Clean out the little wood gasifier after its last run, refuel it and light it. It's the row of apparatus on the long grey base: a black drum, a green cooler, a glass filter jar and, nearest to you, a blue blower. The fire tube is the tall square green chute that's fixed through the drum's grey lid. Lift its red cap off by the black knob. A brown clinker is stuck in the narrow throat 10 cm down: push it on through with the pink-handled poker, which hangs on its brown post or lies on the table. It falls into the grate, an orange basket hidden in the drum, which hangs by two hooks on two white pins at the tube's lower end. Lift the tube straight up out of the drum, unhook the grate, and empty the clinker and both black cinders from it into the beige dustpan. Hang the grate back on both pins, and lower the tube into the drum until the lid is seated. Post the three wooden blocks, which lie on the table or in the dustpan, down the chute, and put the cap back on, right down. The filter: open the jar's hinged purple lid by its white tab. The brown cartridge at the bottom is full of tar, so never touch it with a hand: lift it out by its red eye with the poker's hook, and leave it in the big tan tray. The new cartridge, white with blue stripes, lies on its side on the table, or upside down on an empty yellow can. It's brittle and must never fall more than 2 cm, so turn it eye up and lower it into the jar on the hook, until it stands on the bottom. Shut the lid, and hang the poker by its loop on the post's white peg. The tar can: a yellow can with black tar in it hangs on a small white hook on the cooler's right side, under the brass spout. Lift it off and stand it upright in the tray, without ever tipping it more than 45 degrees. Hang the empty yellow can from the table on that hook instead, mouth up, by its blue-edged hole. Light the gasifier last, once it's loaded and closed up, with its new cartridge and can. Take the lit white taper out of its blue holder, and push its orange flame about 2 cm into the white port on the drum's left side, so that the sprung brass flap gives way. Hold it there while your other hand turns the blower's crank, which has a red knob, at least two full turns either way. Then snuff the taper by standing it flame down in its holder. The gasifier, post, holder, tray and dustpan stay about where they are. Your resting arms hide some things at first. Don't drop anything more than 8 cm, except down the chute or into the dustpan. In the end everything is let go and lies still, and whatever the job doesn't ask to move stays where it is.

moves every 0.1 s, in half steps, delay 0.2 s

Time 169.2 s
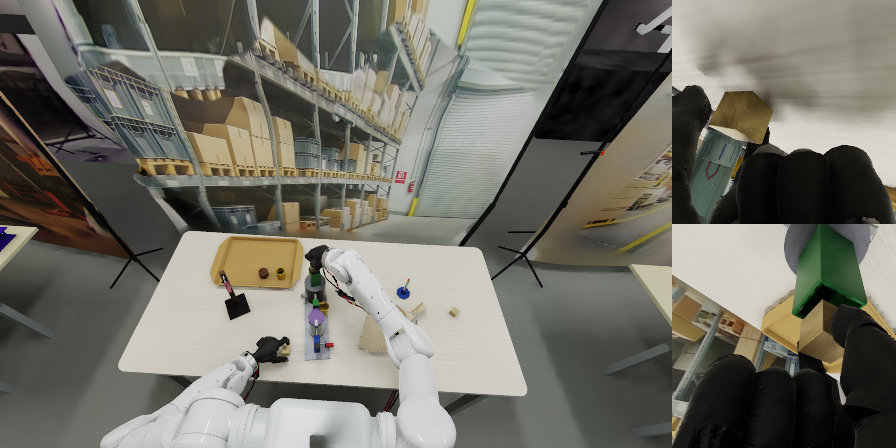C549 R487752415453587487526500403024e563725326 L458810351576565498502501600047e382729266

R502514498 L504496502500500498489
R502518500 L502496500
R502514500 L502484502
R502510498 L502470502
L502454502502500500506
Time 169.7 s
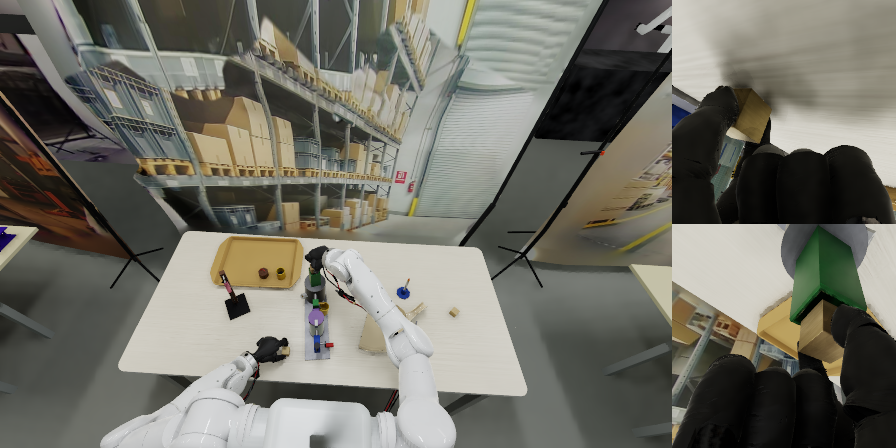C549 R486755415453587485527498404024e562725326 L458809351576564498503501600024e382728266

L504452500
L504456500
L504474500
L502478500
L502478500
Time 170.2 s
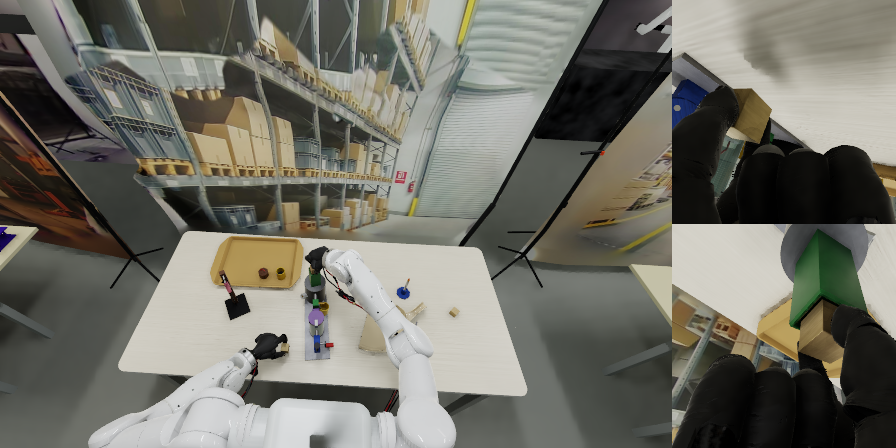C549 R487755414453587484527497404024e562725326 L458800351576565498502500600024e378722267

L502476502
L502480500
L502482500
L502482500
L502480500
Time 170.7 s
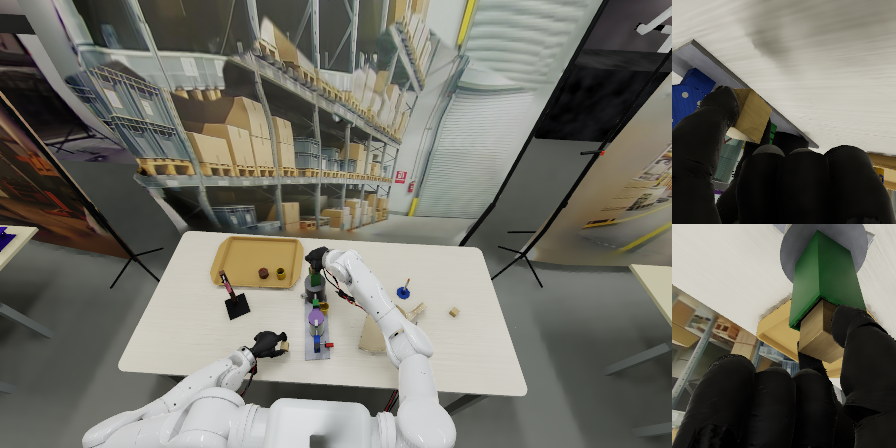C549 R487755414453587484527497404024e562726326 L458796351576565498502500600024e377719267

L502484500
L502492500
hold
hold
hold
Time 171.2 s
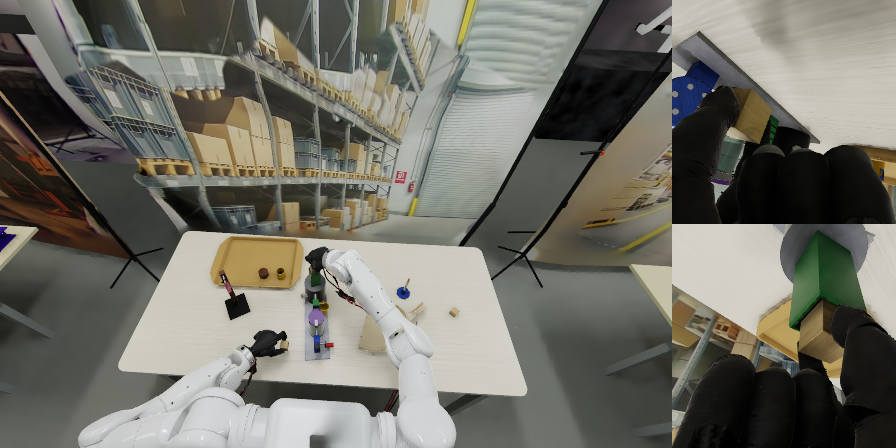C549 R487755414453587484527497404024e562726326 L458793351576565498502500600024e376717268

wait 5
R500500500500500500526 L511478519500496500500
R500500500500500500526 L520458539500492500500
R500500500500500500513 L529440552502492500500
L520460533
R504470502 L527448545502492498500
R508440504 L534432562498488500500
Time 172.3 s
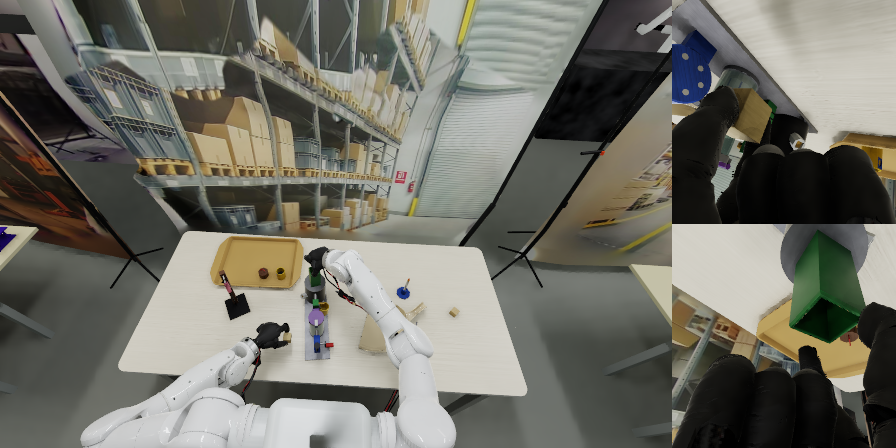C549 R487755414453587484527497404044e563725326 L461786357576565501498501600024e377719269

R530446506502506502500 L540418568504490498500
R550476501502512502500 L533430558504490498500
R562500494500512500500 L529442548502492500500
R538502496500508500500 L522460531
R542510496500510500500 L520460533502494500500
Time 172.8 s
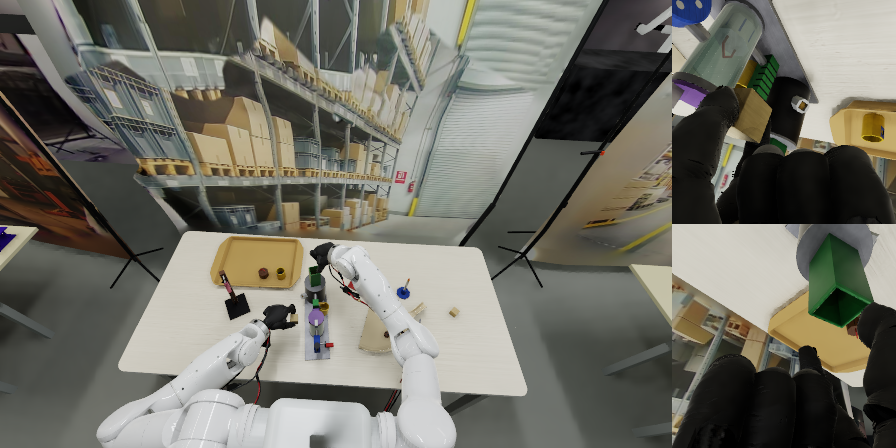C549 R493748414452587487523498403044e567724326 L468772370575566507488502599024e380726275

R556518491500512500500 L522456541498492500500
R574526492500514500500 L531438550502492498500
R548516495500510500500 L520458533
R546516493498510500500 L522462533502496500500
R556516491500512500500 L522458543500492502500
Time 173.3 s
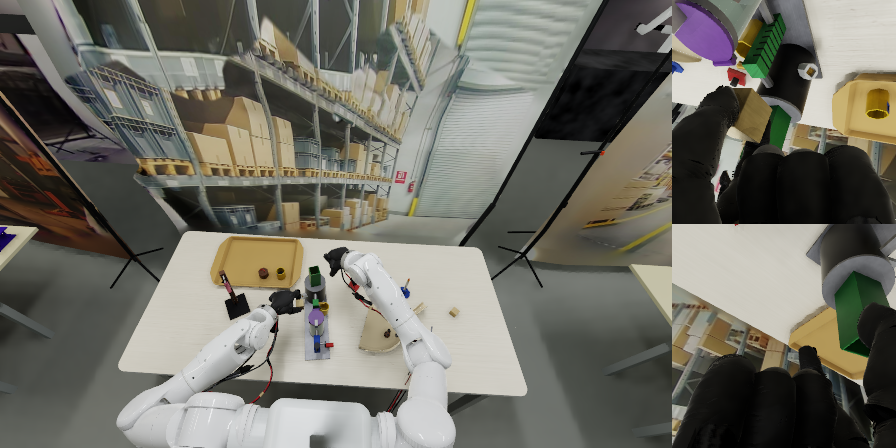C549 R506752412451587491514498401044e576728320 L473762379575566512482503598024e386732283

R572524490500516500500 L529444554502492500500
R546516493500510500500 L520464535
R546516493500508500500 L518470541502496500500
R556516493500512500500 L519472555500492500500
R572524492500516500500 L526462565502492500500
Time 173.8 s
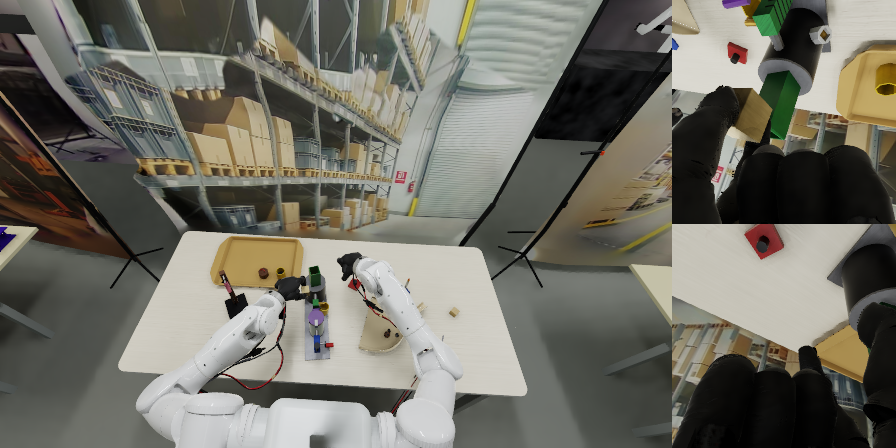C549 R519756410451587496505498400044e584730313 L478753389573566515477503597024e393735295

R544514494500510500500 L516476541
R546516493500510500500 L515488547500496500500
R558518493500512500500 L516496563
R574526490498516500500 L518492575500494500500
R546514493500510500500 L511496547
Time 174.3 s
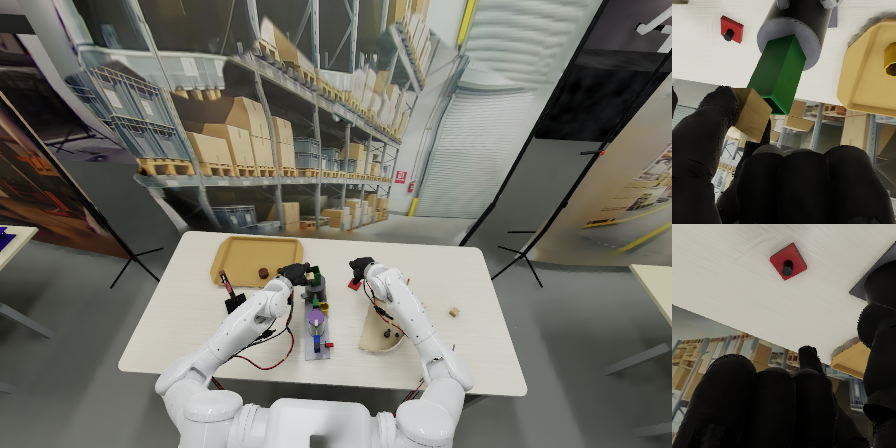C549 R534761408451587501494498400044e590732307 L483748403573566519472503596024e400736305

R546514493500510500500 L510512531
R558518493500512500500 L508528532
R574524490500516500500 L508532536500498500500
R544516494500510500500 L505518524
R544516494500508500500 L503504510
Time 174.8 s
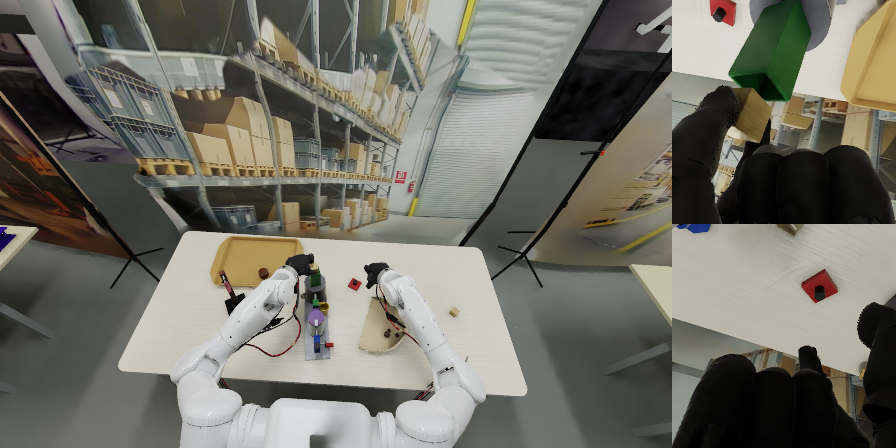C549 R548766407452587506484498401044e596732300 L485752413572566520470504595024e406736312

R558518493500512500500 L502496504
R576524490498516498500 L502496502
R546516493500510500500 L502496502
R546516493500510500500 L502496502
R560520491500514500500 L502496502
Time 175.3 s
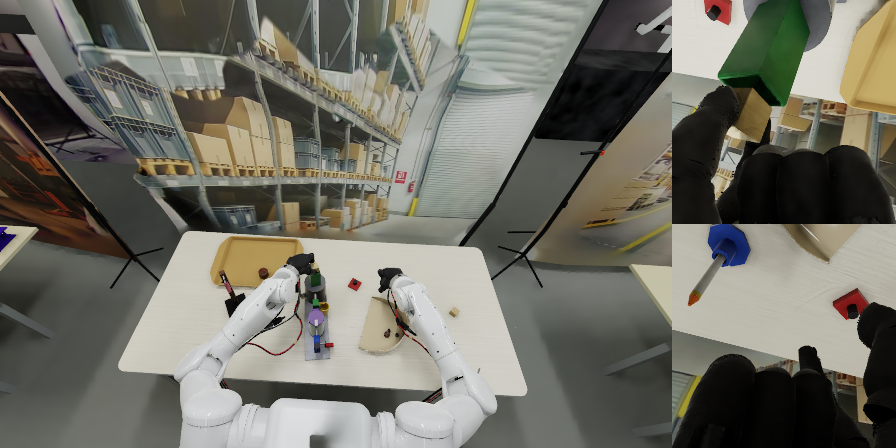C549 R559770405453588510476498403044e600731294 L485753414572566520469504595024e408737312

R576524490500516500500 L502496502
R548518493498510500500 L502498502
R548518493498510500500
R558518493500512500500
R578526490500516498500
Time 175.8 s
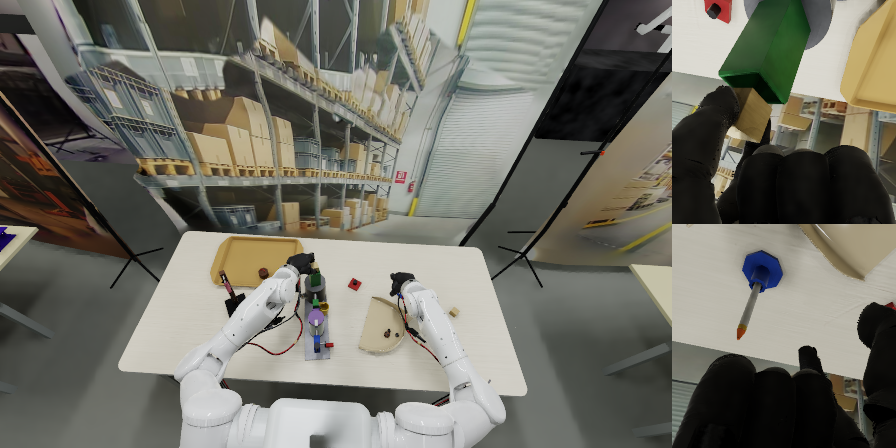C549 R571774403454588514468498405044e604730289 L485752414572566521469503595024e408737312

R548516493500510500500
R548516491498512500500
R560518493500514500500
R576526490500516500500
R548518493500510500500
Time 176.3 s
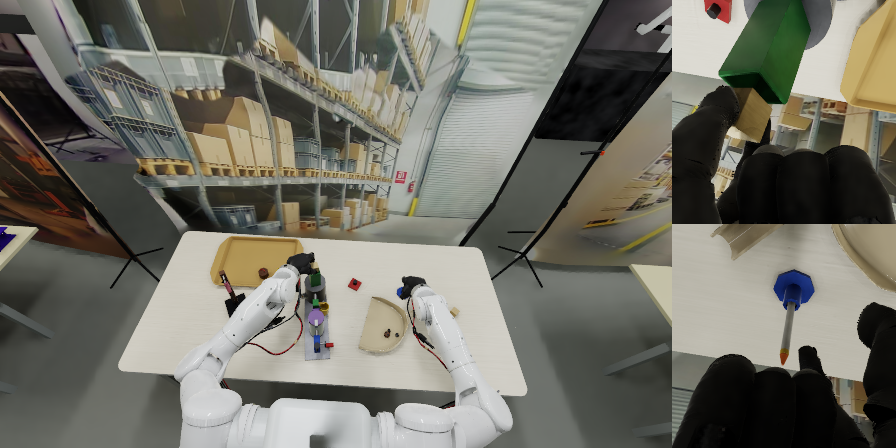C549 R585778401456588519459499409044e606729285 L485752414572566521469503595024e408737312

R548516493500510500500
R560518493500512500500
R575526488498516498500
R546516491500510500500
R546516493500510500500
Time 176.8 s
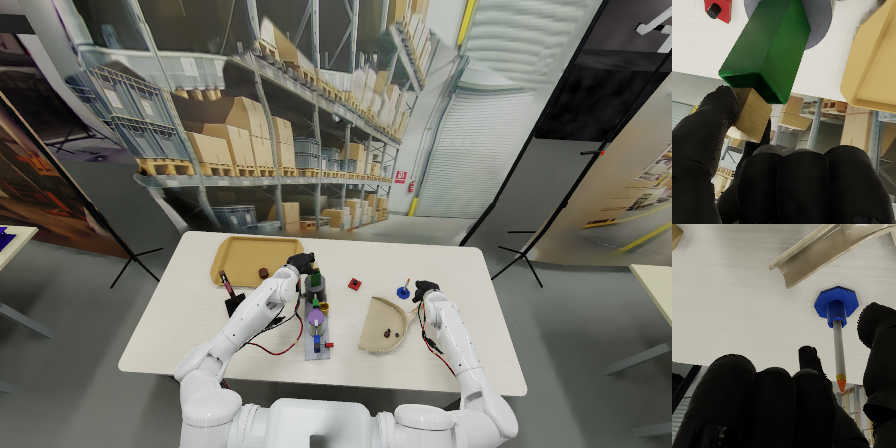C549 R599783399459588523450499414044e608728282 L485752414572566521469503595024e408737312

R562520492500514500500
R576524490500516500500
R548514493500510500500
R548514491498510500500
R558518493500514500500
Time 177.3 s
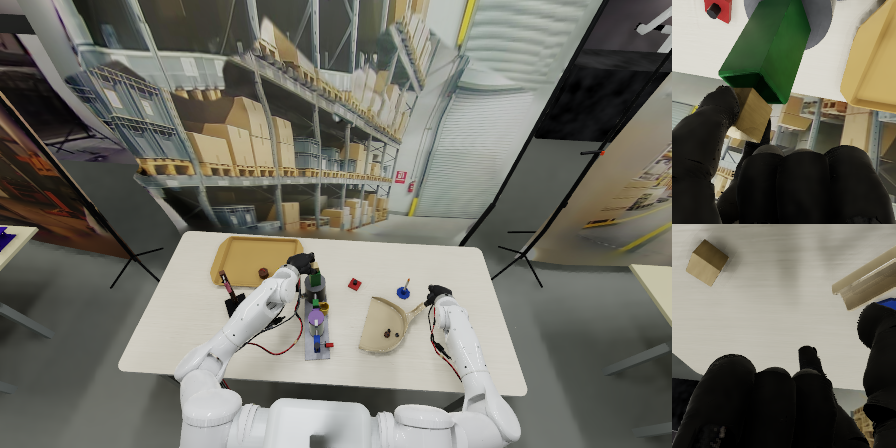C549 R612788397461588527442500419044e608728280 L485752414572566521469503595024e408737313

R574524490500516500500
R546516493500510500500
R546516493500510500500
R556518495502512500500
R568520492500516500500
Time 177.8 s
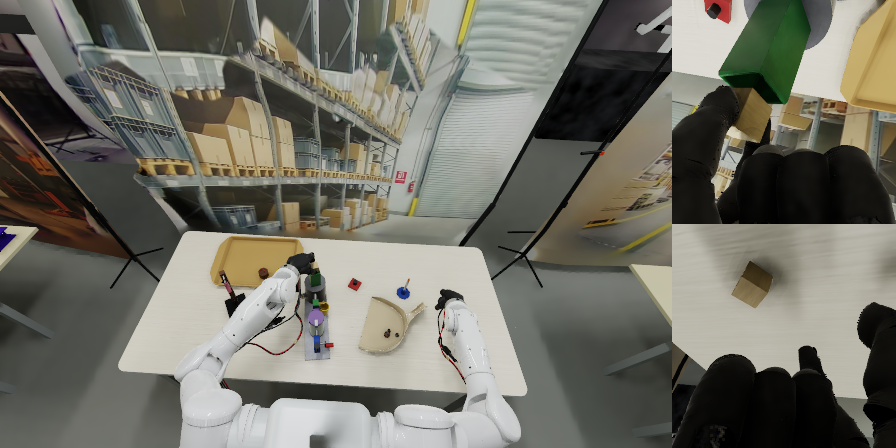C549 R625793395464588530434499425044e608728280 L485752414572566521469503595024e408737313

R544512495500510500500
R534508498502508500500
R534508498502508502500
R534510496500508502500
R528506498500506500500
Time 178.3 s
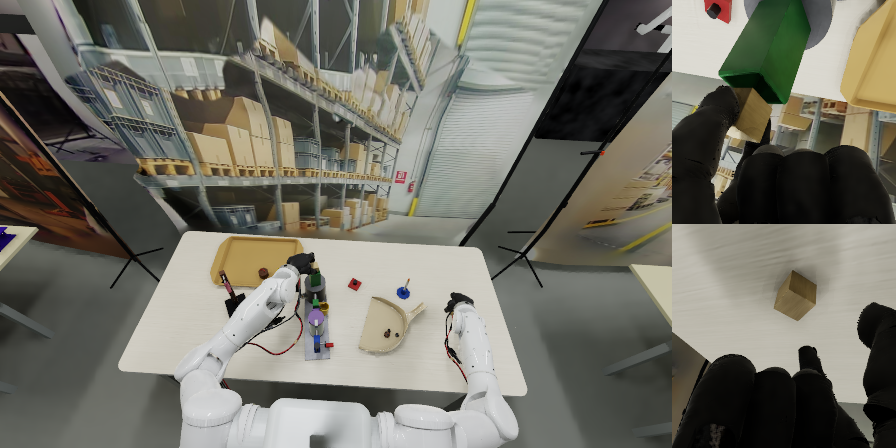C549 R637797393468588534428500430044e608729282 L485752414572566521469503595024e408737313

R520506501500506500500
R516504501
R514504501
R514504499502504500500
R514506499
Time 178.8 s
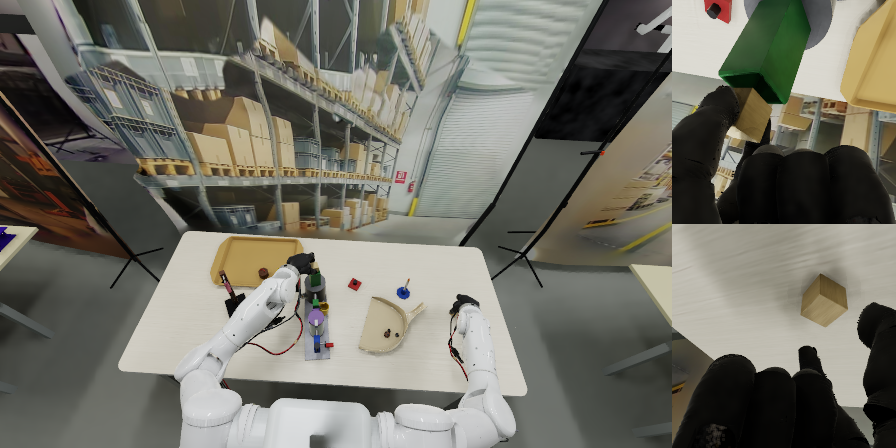C549 R643798393469588535425500434044e607729283 L485752414572566521469503595024e408737313

R512508499
R510504499
hold
hold
hold
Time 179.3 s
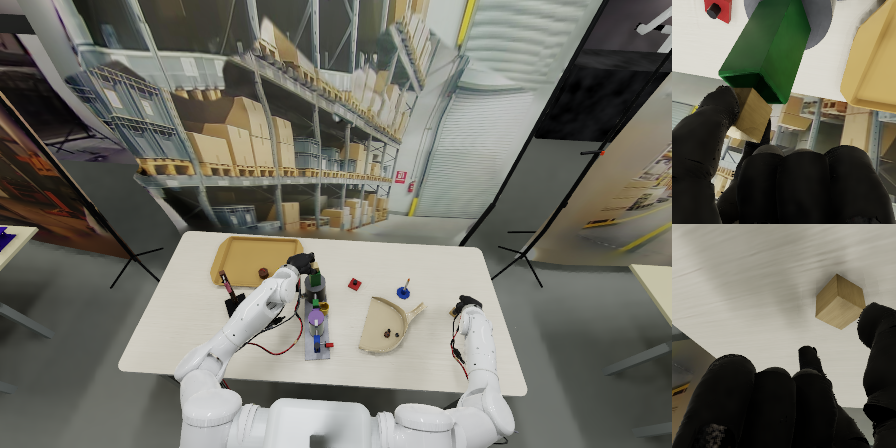C549 R646799392470588536424500435045e606729284 L485752414572566521469503595024e408737312

R494514504 L500504500500498500500
R490526507498498500500 L500508500502496498500
R488524505 L500510500
R494516504 L498514498
R496516504500498500500 L498512500
R496518502 L498514498
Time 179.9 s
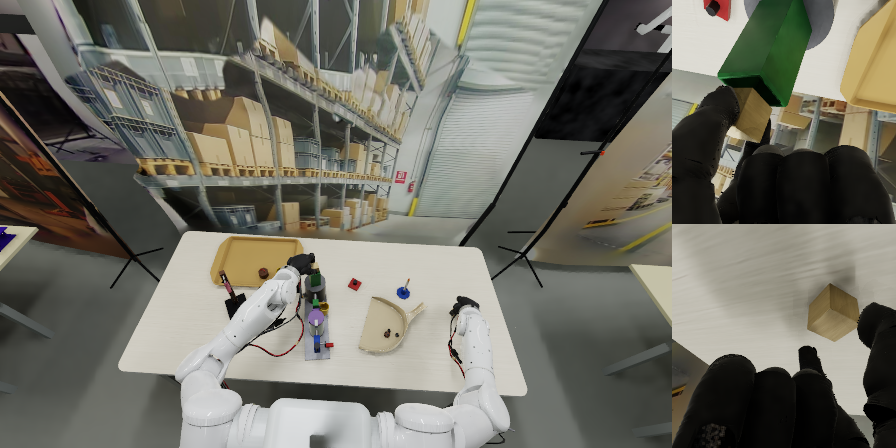C549 R644803393469589535425500434045e605730287 L485753415572565523468502595024e409738312

R498512502 L498510498
R498510502 L498506498
R498512502 L500504498
R498516502 L500504498
R498514502
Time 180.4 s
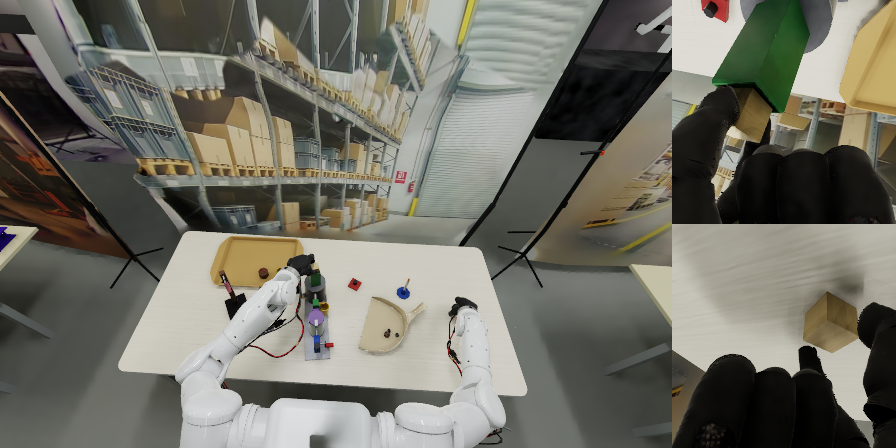C549 R644807394469589535425500433045e603731288 L485755414572565523468503595024e409738311

R498508502
hold
hold
hold
hold
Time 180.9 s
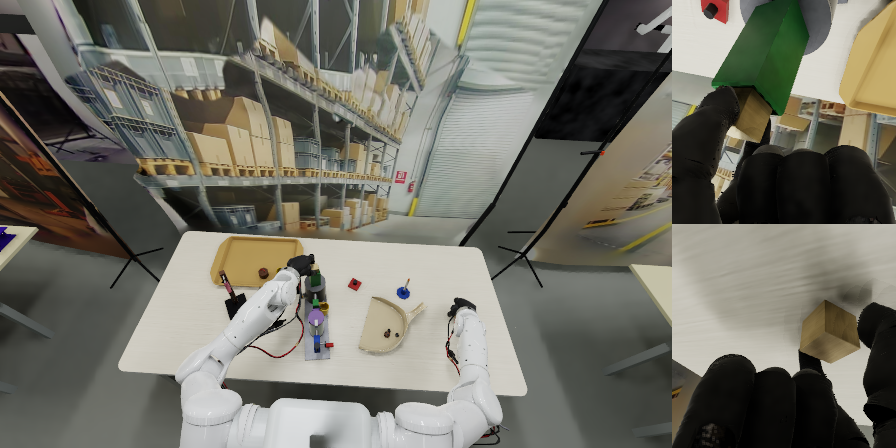C549 R644809394469589535425500433045e602732290 L485755414572565523468503595024e409738311

R500500500500500500473 L500500500500500500525
R500500500500500500473 L500500500500500500525
R500500500500500500491 L500500500500500500512
hold
hold
hold
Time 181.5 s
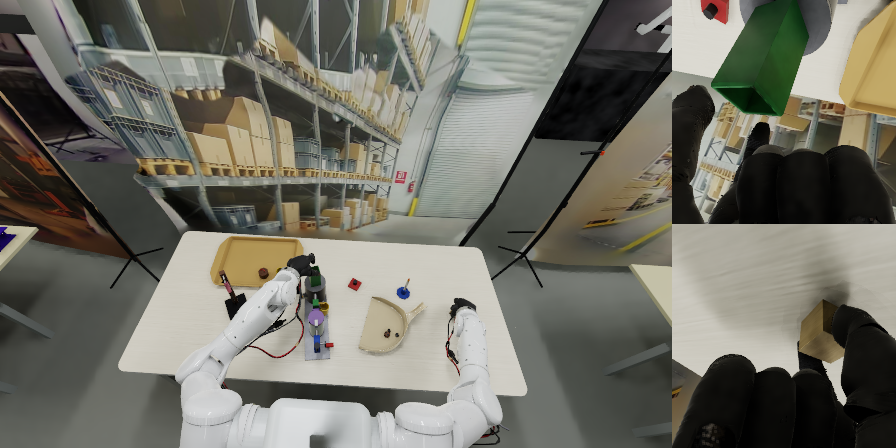C549 R643808394469589535425500433025e602732290 L485755414572565523468503595044e408738311

R500500498500500500507
L488472497
L476444493
L478450499
R502490500 L467474486506496494500
R502480500 L450492467507492486500
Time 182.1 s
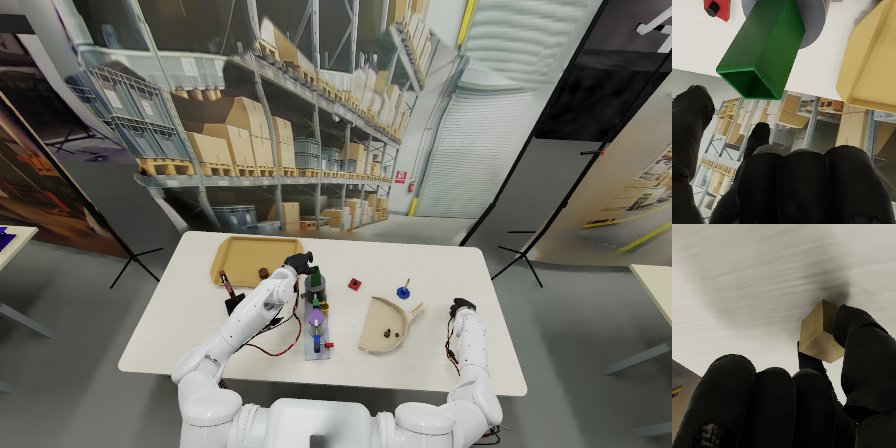C549 R643809394469589535426500433025e602732289 L483750413572565523468503595044e406737310

R502474502 L440498463507490486500
R502468500 L444504461507490486500
R502462500 L442510459509490483500
R502456502 L437516455509490481500
R502470502 L458512470503494490500
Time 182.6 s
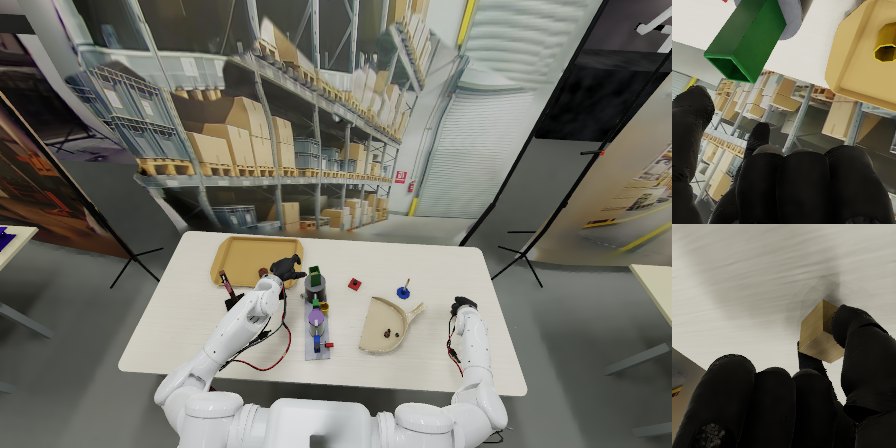C549 R643803394469589534425499433025e605730287 L469747405578552534460500592044e398739295

R502470502 L458512470503492490500
R502464500 L448506463509490483500
R502456502 L441516457507490484500
R502468502 L458514470503494490500
R502486502 L465510476504494492500
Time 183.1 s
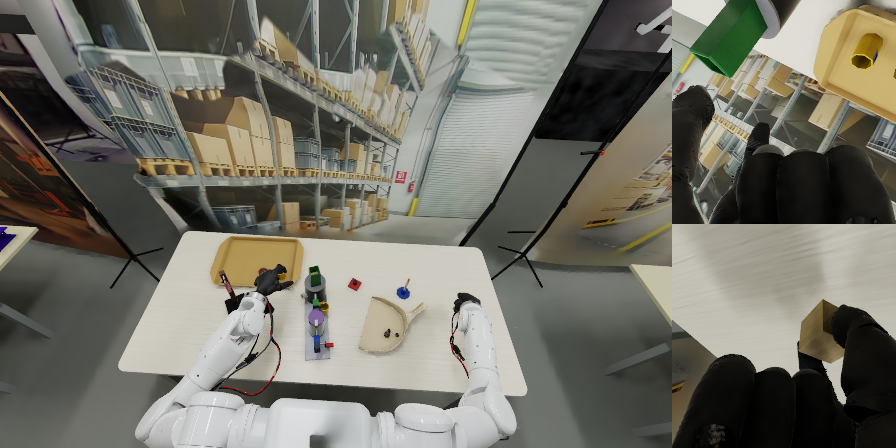C549 R643795394469589534425499433025e607728284 L459749398581540542454499589044e393741279

R502496500 L467504478506494492500
L471508480504496492500
L477506483504496494500
L479504487502496494500
L485504489502498494500
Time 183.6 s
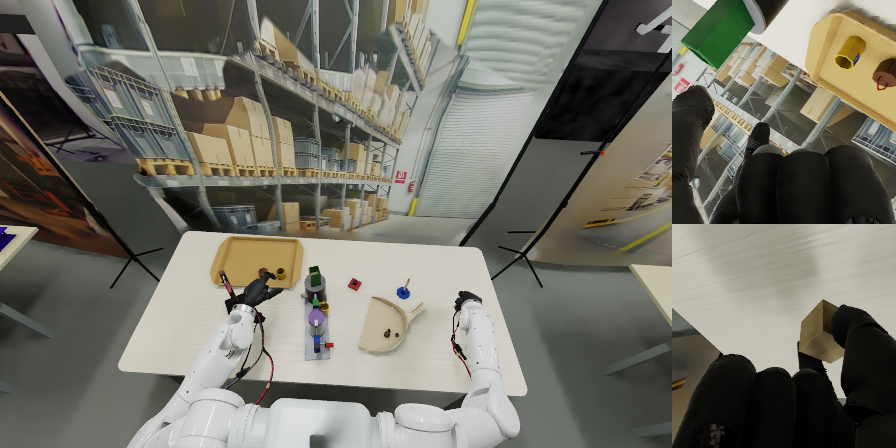C549 R643793394469589534426500433025e609727283 L449751392582531548449499586044e392740266

L487502491
L487504491502498496500
L487502491
L487502491502498496500
L494500494
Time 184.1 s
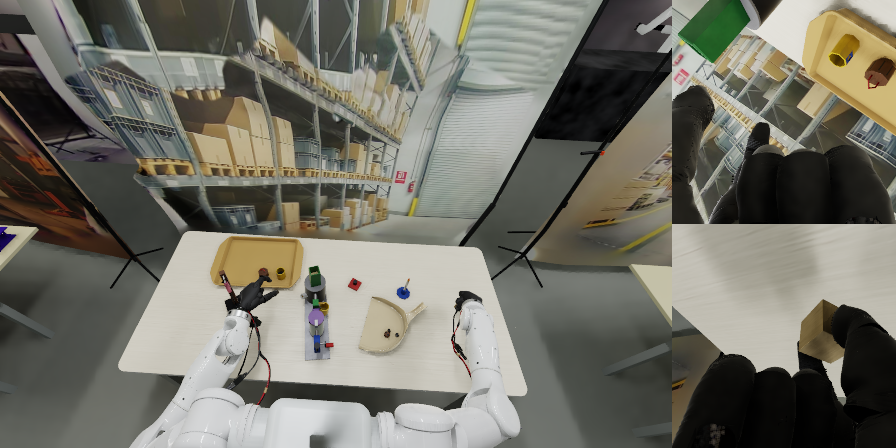C549 R643792394469589535425500433025e609727283 L446752389582527550448499585044e392739262

hold
hold
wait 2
R472490504500496500500
R444478507500490500500
R428472510500488500500
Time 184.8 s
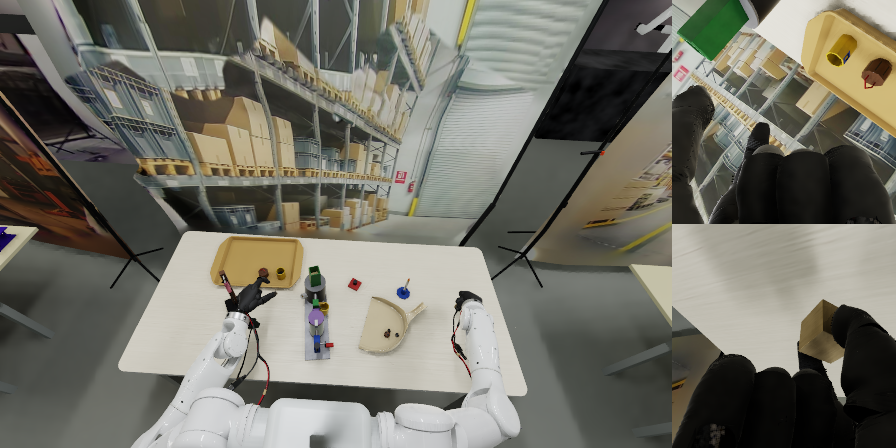C549 R643792394469589534426500433025e609727283 L445752388582526551447499585044e392739260

R458484504500492500500
R456484505500492500500
R444480505500490500500
R426474510500488500500
R456486503500492500500
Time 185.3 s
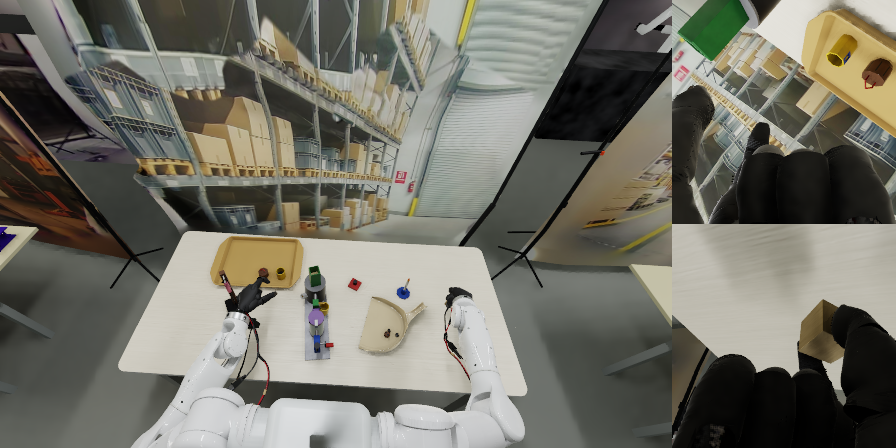C549 R628786396466588532432500427024e610726280 L445752388582526551447500585044e392739260

R454486505500492500500
R444482505498490500500
R426474510500486500500
R454482507502492500500
R456482506500492500500
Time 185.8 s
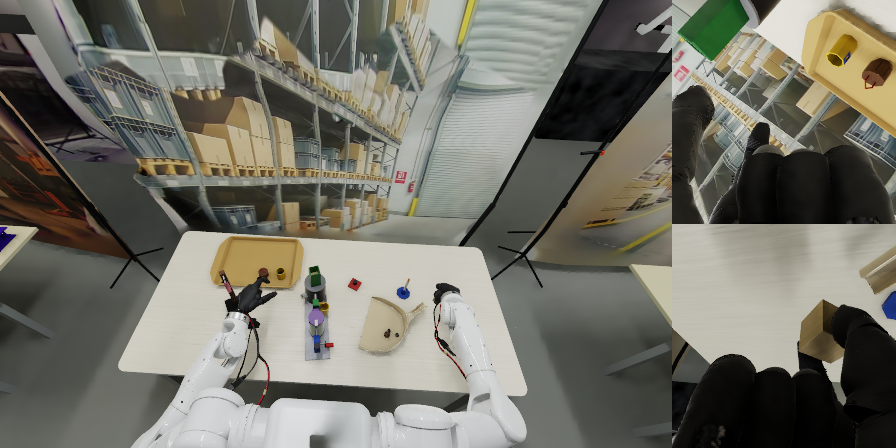C549 R616781397463588529437499423024e610725280 L445752388582526551447500585044e392739260

R444480505500490500500
R428472510500488500500
R452484507500492500500
R452482509502492500500
R442480507500490500500
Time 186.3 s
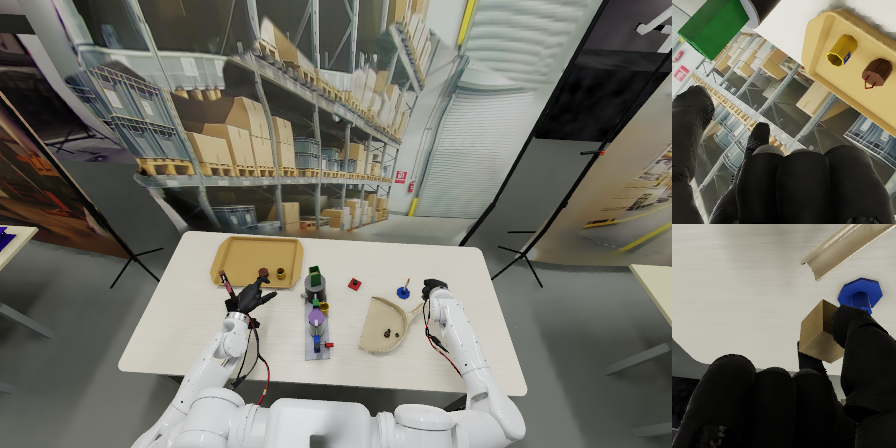C549 R601776399461588526443499418024e610725281 L445752388582526551447500585044e392739260

R424472510500488500500
R452482509500492500500
R450482509502492502500
R440478507500490500500
R424472510500488500500
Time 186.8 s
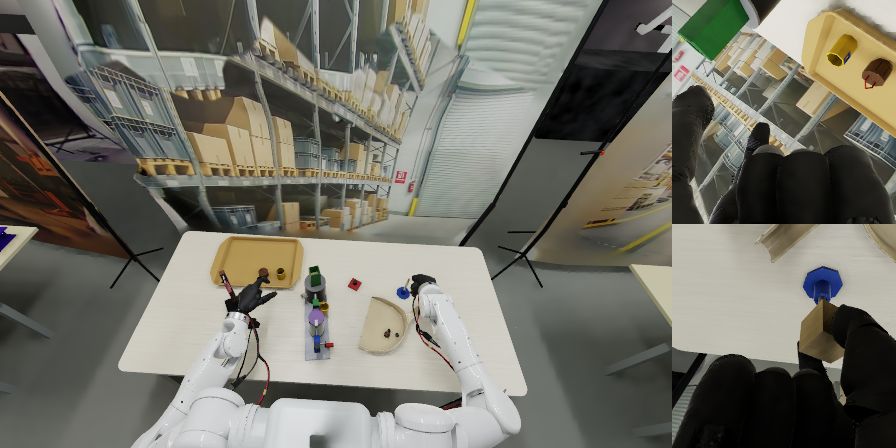C549 R590771400460588524448499414024e609726284 L445752388582526551447500585044e392739260

R452480509502492500500
R452482507502492500500
R442478507500490500500
R424470510500486502500
R452480509502492500500
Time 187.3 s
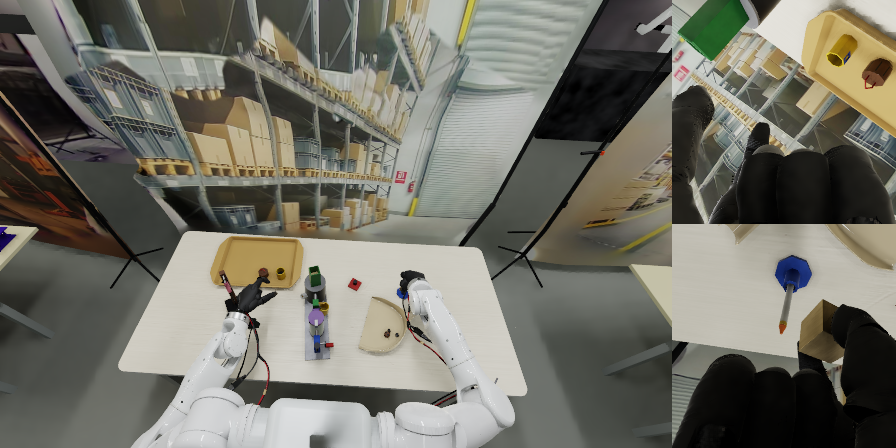C549 R577767401458589520455499411024e607727288 L445752388582526551447500585044e392739260

R452482509502492500500
R440480507500490500500
R424470510500488500500
R450480507500492500500
R450482509502490502500
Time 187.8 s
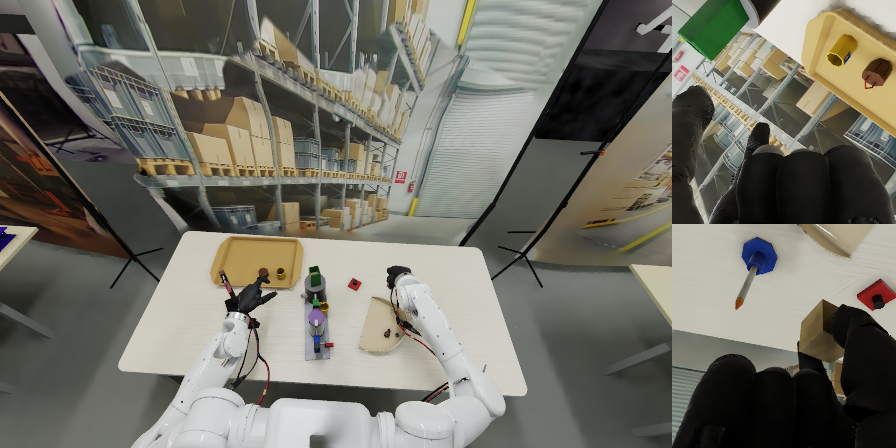C549 R562761403457589516463499407024e603728295 L445752388582526551447500585044e392739260

R440482509500488500500
R424478510500486500500
R452484507500490500500
R452488507500490500500
R440488509500486500500
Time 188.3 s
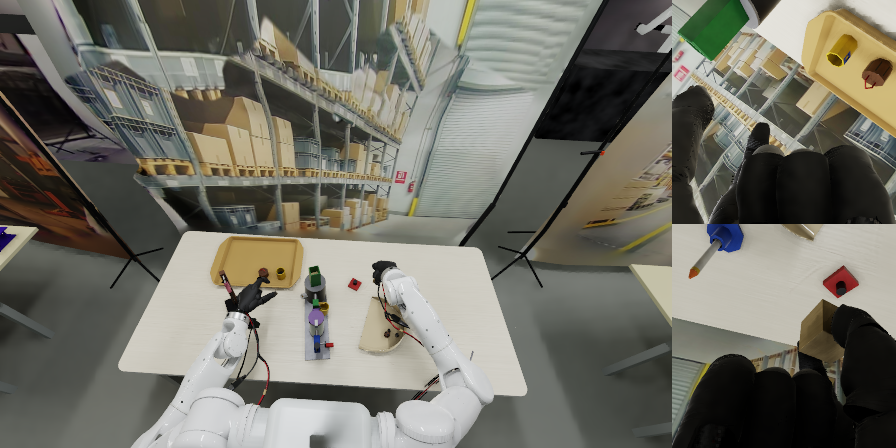C549 R549756405455588513471499404024e598729301 L445752388582526551447500585044e392739260

R423484512500482500500
R454490509500490500500
R452492509502488500500
R440492509500484500500
R423488512500482500500
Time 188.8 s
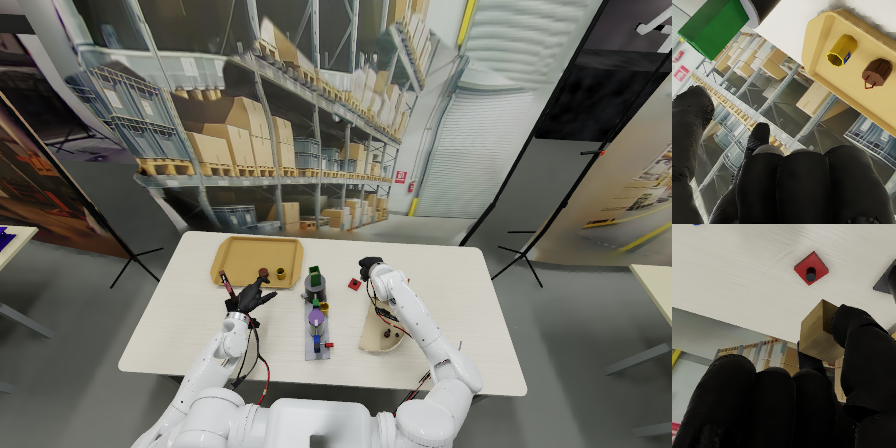C549 R537754407453588508480499402024e593729307 L445752388582526551447500585044e392739260

R450492509500488500500
R452494509500488500500
R441494511500484498500
R420490511500480500500
R450492507500488500500
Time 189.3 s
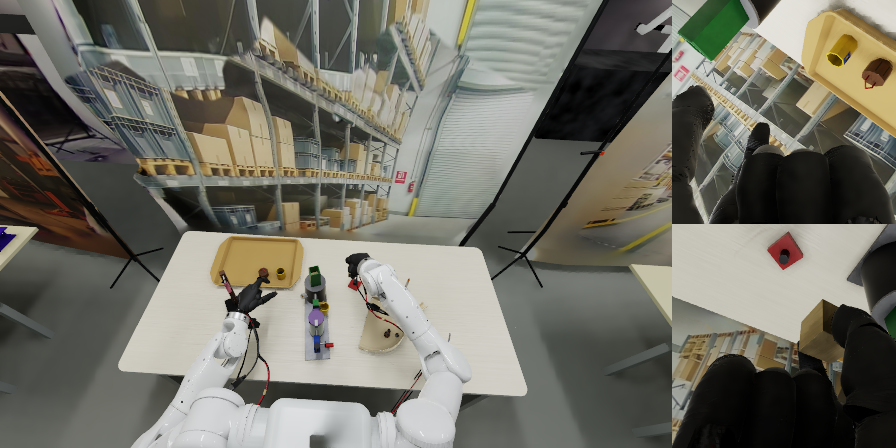C549 R523752409453588502493499400024e587728313 L445752388582526551447500585044e392739260

R452494509500488500500
R439494512500484500500
R420490511502482500500
R452492507502488500500
R452492507500488500500
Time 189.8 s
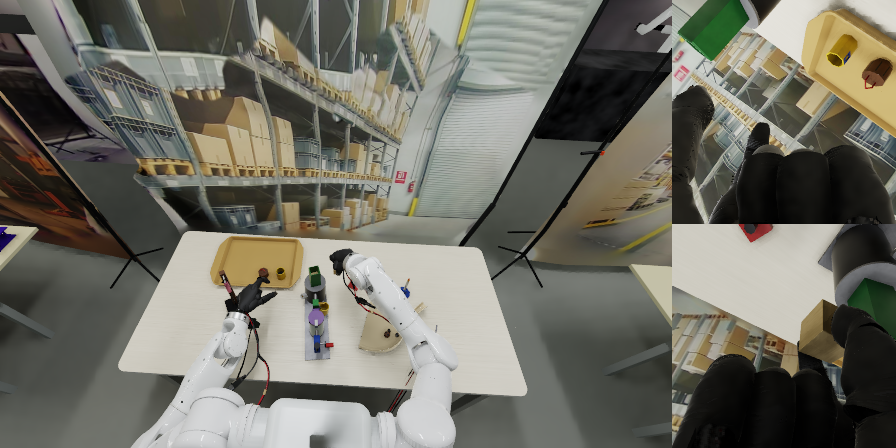C549 R506750412452588496507499400024e577726320 L445752388582526551447500585044e392739260

R447494511500486498500
R438490510500484500500
R452492507500488500500
R472496506500494500500
R476506503500494500500
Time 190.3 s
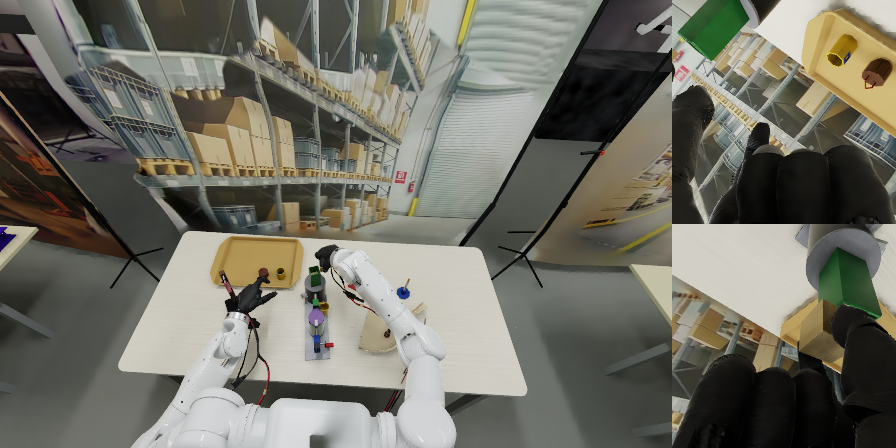C549 R495748413453588491517499402024e570724325 L445752388582526551447500585044e392739260

R480512503
R480514501500494498500
R482512503
R486510503
R486508501502496500500
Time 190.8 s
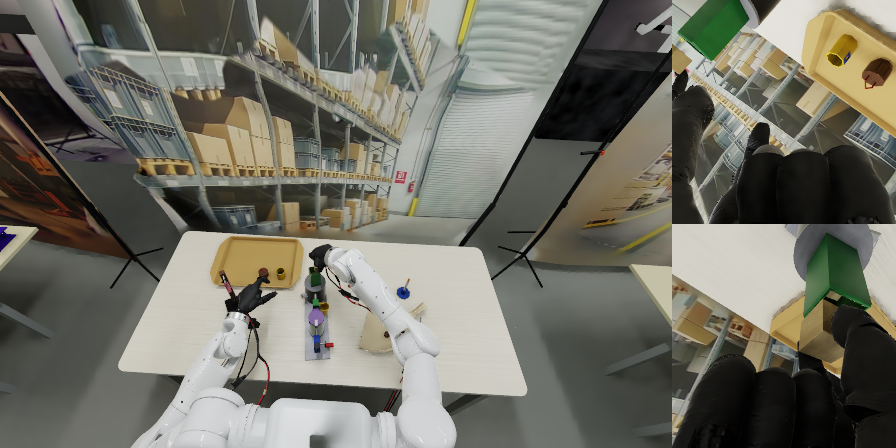C549 R490750414453588489522499402024e567723326 L445752388582526551447500585044e392739260

R486510501
R486512501500496498500
R490510501
R494502500
hold
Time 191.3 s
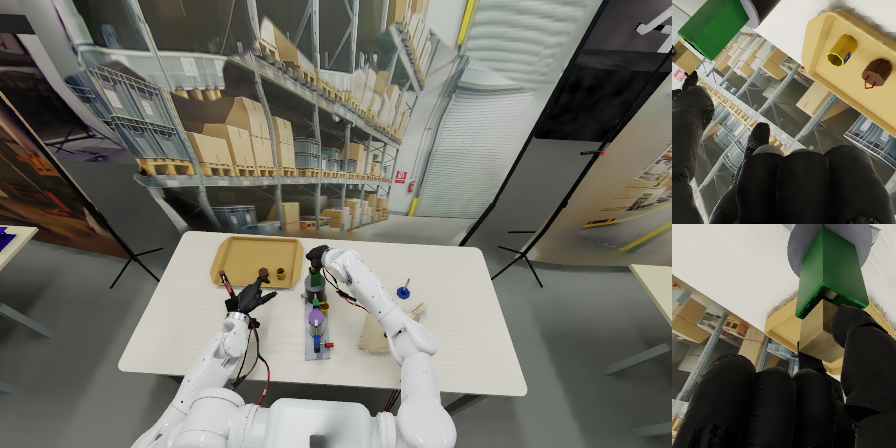C549 R487752415454588488524499403024e565723327 L445752388582526551447500585044e392739260

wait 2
R498502498498496500500
R500506498494494502500
R502510500
R502512502
R500514500
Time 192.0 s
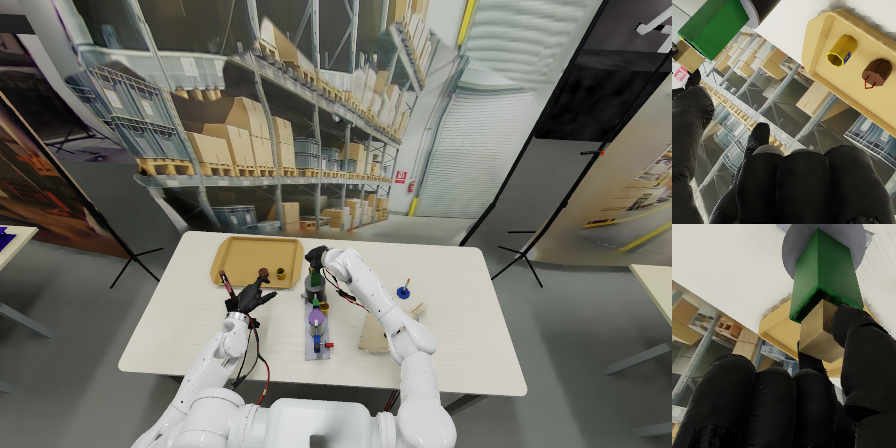C549 R487753414454587485527497404024e564723327 L445752388582526551447500585044e392739260

R500512500
R500508498
hold
hold
hold
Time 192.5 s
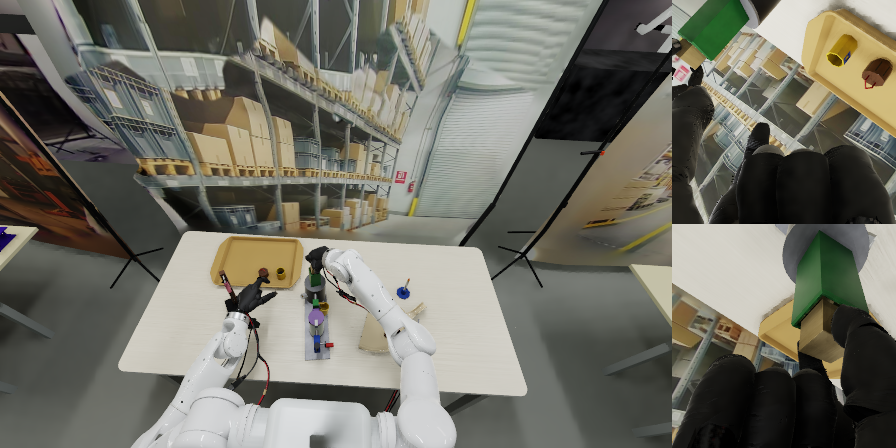C549 R487755414453587484527497404024e564723327 L445752388582526551447500585044e392739260

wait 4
R500500500500500500526
R500500500500500500526
R500500500500500500512
hold
hold
hold
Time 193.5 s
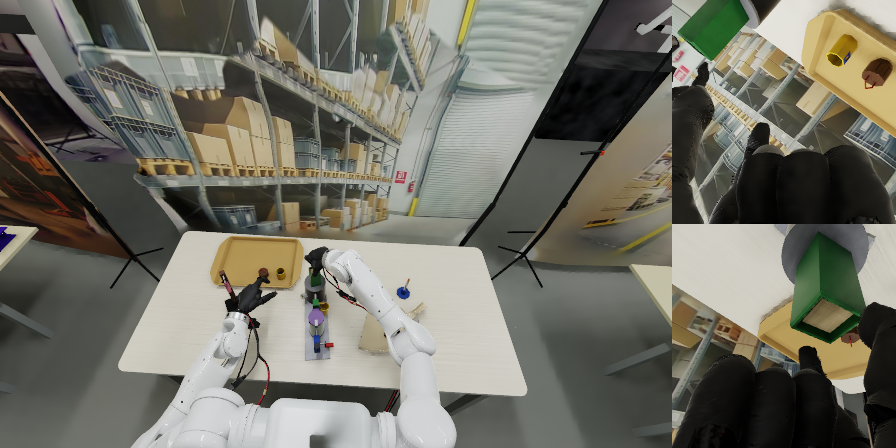C549 R487755414453587484527497404045e564723327 L445752388582526551447500585044e392739260

hold
R504470502
R508440504
R535456516504514506500
R559494523505526510500
R571536516500530508500
R563546512500528508500
